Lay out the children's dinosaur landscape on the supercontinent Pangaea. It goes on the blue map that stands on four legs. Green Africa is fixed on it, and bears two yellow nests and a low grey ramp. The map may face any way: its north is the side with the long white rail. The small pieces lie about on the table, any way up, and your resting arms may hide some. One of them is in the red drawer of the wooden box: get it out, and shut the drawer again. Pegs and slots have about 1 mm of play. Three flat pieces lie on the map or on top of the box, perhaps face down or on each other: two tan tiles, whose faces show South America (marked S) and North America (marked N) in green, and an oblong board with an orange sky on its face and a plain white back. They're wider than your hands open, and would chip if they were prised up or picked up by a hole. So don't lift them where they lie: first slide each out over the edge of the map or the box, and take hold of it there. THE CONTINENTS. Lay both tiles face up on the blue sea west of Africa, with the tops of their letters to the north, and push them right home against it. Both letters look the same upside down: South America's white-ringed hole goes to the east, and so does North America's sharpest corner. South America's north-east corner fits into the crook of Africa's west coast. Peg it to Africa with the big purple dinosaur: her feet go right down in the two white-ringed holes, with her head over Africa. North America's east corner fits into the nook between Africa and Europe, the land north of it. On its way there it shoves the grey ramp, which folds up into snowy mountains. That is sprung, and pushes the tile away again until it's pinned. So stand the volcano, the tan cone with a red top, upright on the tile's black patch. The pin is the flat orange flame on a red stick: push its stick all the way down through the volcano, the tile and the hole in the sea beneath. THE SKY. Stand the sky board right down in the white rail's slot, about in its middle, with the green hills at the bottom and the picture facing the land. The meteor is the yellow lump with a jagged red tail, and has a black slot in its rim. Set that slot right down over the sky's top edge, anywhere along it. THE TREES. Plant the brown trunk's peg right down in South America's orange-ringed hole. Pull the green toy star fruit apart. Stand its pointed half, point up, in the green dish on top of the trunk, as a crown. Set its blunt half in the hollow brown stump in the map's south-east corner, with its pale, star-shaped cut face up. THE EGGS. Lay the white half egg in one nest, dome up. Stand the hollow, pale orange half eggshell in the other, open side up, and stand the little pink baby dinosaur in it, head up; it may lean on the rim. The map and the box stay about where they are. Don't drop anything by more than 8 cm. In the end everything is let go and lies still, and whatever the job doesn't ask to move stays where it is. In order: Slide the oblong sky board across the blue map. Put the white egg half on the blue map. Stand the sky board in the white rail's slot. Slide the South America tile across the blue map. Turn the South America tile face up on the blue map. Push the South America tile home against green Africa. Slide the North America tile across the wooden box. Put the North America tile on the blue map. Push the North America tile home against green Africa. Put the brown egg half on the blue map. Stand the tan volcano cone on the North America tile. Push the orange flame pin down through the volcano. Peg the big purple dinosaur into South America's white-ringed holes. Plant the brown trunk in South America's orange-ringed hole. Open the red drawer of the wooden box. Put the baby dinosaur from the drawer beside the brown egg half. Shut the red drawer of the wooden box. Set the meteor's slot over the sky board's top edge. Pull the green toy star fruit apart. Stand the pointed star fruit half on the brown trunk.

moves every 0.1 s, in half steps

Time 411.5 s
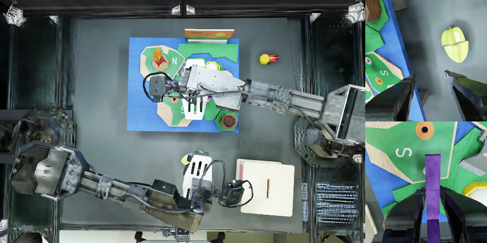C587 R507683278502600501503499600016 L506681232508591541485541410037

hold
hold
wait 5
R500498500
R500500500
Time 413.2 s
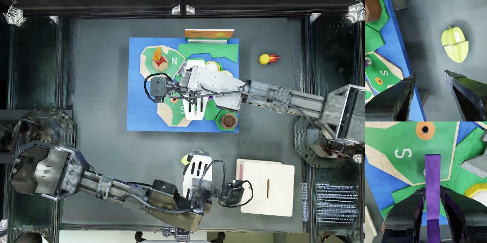C587 R507685277502600500503500600016 L506681232508591541485541410037

R500512500
R500512500
R500512500
R500514500
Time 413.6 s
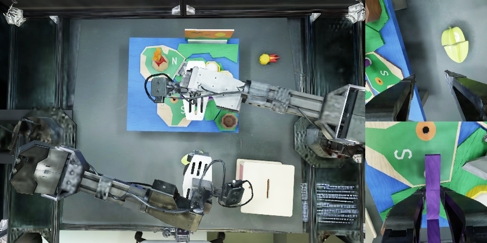C587 R507687277501600500503500600016 L506681232508591541485541410037

R500512500
R500508500
R500506500
R500506500
R500506500
R500506500
R500506500
R500506500
R500506500
R500504500
R500504500
R500504500
R500500500
R500500500
R500500500
R497498500
hold
R497498500500500500514
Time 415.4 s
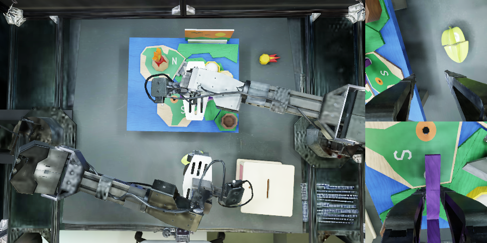C587 R507687277502600500503500600016 L506681232508591541485541410037

R499496501500500500513
R499496501500500500511
R497494500
R496494501
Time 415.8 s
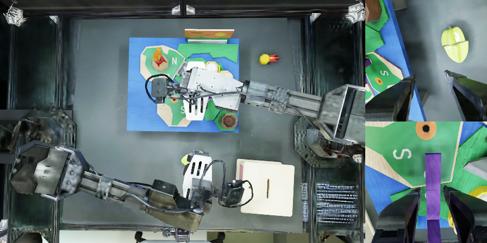C587 R507688277503600500503500600027 L506681232508591541485541410037

R496494499
R497494500
R499476501
R499456501
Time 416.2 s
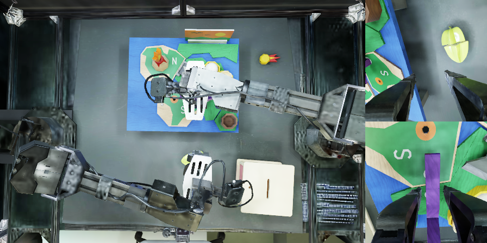C587 R507686277503600500503500600027 L506681232508591541485541410037

R500434500
R500416500
R500436500
R500462500
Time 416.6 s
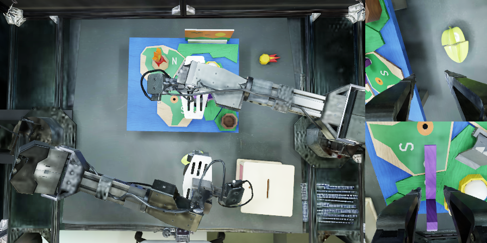C587 R507677277503600500503500600027 L506681232508591541485541410037

R501482499
R501486499
R500486500
R500486500
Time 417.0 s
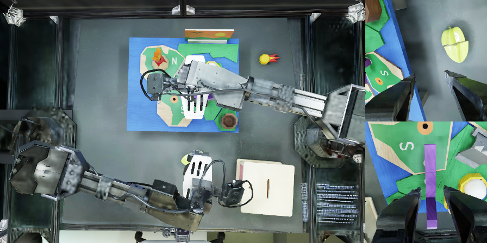C587 R507676277503600500503500600027 L506681232508591541485541410037

R501490499
R500492500
hold
hold
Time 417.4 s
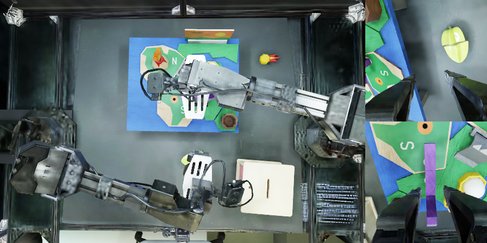C587 R507675277502600500503500600027 L506681232508591541485541410037

hold
L497502489499492499500
L495506480494484497500
L492508463492472494500
L489516452489466494500
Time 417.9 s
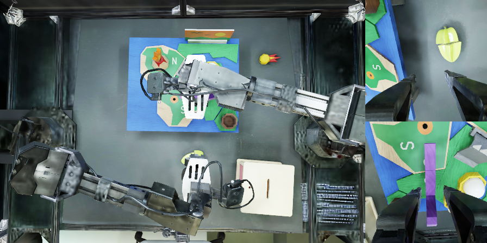C587 R507675277502600500503500600027 L505680228506592538497538408037

L487524443489462497500
L485528439489458497500
L484528440489458500500
L484526440489458500500
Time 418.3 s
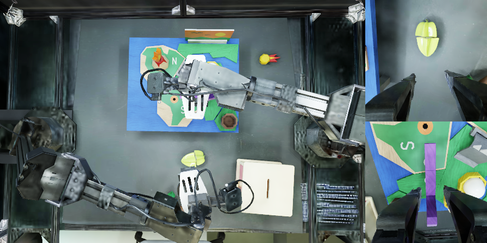C587 R507675277502600500503500600027 L502682218501595531523530407037

L481526440490456501500
L480526439492456500500
L478524437491456503500
L475524437493458504500
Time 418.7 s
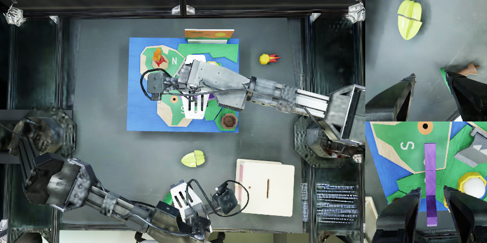C587 R507675277502600500503500600027 L498684208495597524548524416037

L475522440494458506500
L474522442497460506500
L482520459497472506500
L483518466498476507500
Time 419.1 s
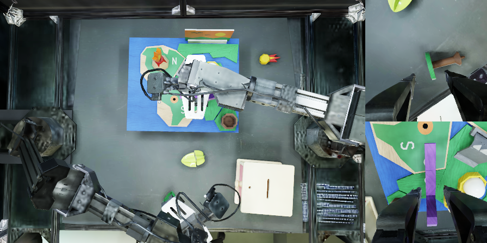C587 R507675277502600500503500600027 L494685199489597520564522427037

L485518470500476506500
L485518473500476506500
L486518474500482506500
L492516483500490506500
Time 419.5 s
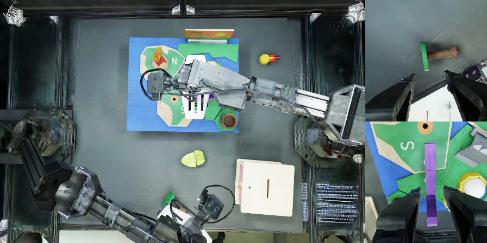C587 R507675277502600500503500600027 L492685194485598517574522436037

L492518486501490504500
L492516486501488504500
L490516484501488504500
L490518484501488507500
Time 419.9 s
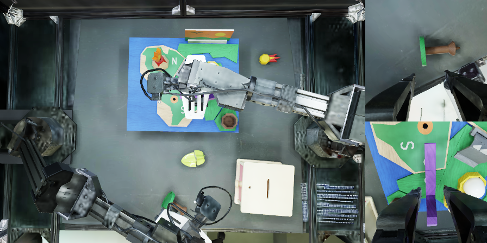C587 R507675277502600500503500600027 L491686192484597515578522441037

L490518484501488507500
L493518490503492506500
L496516496
L497516497
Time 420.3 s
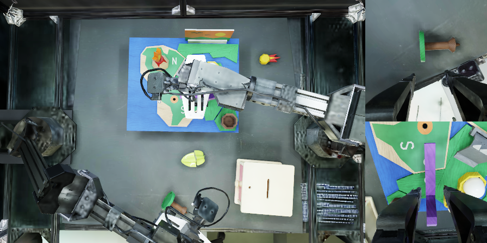C587 R507675277502600500503500600027 L490686190482597515580523444037

L500516500
L499516501
L499516501
L499510501
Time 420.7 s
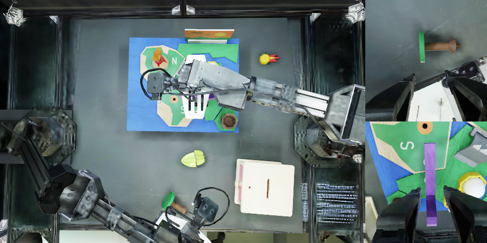C587 R507675277502600500503500600027 L490687190482597515580524444037

L500508500
L499504501
hold
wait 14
L491522506
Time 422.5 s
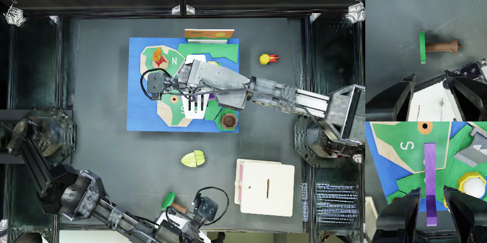C587 R507675277502600500503500600027 L489689190480597516579526445037

L483546517499502499500
L480558520
L480556520496502496500
L486550517
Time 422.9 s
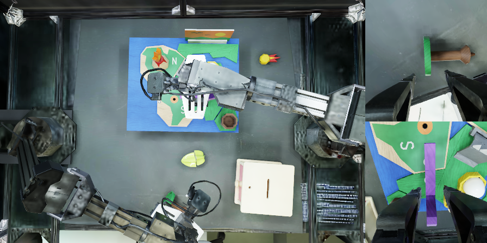C587 R507675277502600500503500600027 L485699192481597516579525444037

L490544515
L496524510
L500506506
L504496504
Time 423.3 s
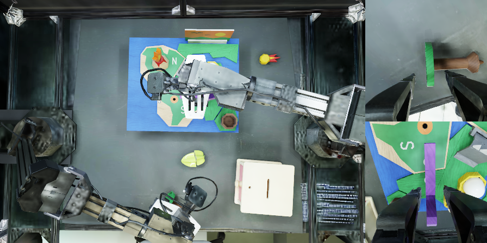C587 R507675277502600500503500600027 L484704193481597515579524444037

L504492504
L504494504499500499463
L504494504499500499463
L503494503499500499477
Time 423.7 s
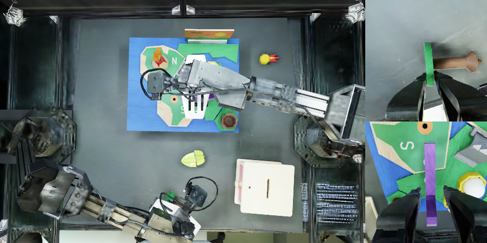C587 R507675277502600500503500600027 L484704194481597515579524444007

L503498503500500500494
L501498501500500500494
L500500500500500500495
L500480500
L501460499
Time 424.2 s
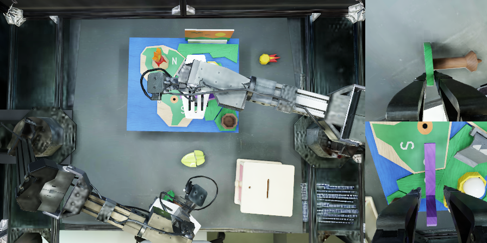C587 R507675277502600500503500600027 L484702194481597515579525444006

L503432497
L506416497
L506438497
L504468499
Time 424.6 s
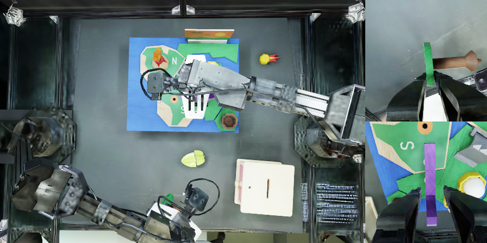C587 R507675277502600500503500600027 L484692194481597515579525444006

L504490499
L504492499
L506494497
L506494497
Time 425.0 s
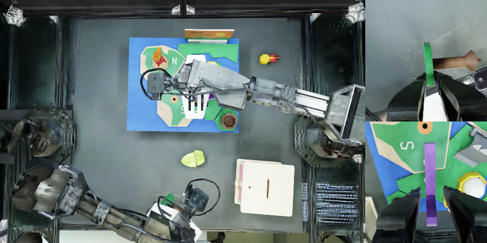C587 R507675277502600500503500600027 L484692194481597515579524444006

L503496500
L501498499
hold
hold
hold
